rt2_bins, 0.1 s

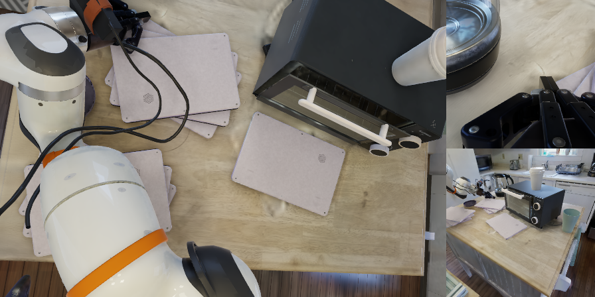R 791 179 27, 47 -74 -48, -85 -53 0, 2. Camera 454 202 735, 7 -26 -96, -3 -97 26

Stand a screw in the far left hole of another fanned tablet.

0 128 128 128 128 128 128 255
